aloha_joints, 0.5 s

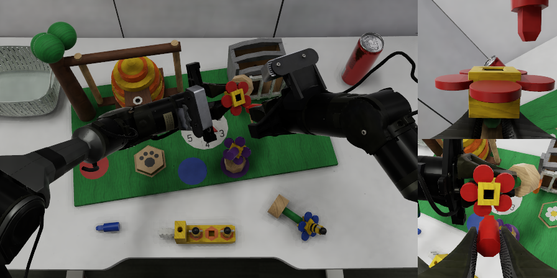R joints 27 81 -74 18 51 -10, 315 -88 302, 43 51 -75, 55 -80 -23, 17. L joints -28 109 -63 53 -46 7, 388 -52 237, 43 -89 -16, -72 -23 -66, 15. Camera -1 -8 889, 41 1 -91, 2 -100 0
[-0.494, 1.902, -1.106, 0.927, -0.796, 0.119, 0.15, 0.472, 1.417, -1.294, 0.318, 0.882, -0.180, 0.17]

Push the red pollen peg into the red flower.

[-0.494, 1.902, -1.106, 0.927, -0.796, 0.119, 0.00, 0.463, 1.422, -1.317, 0.330, 0.853, -0.139, 0.00]
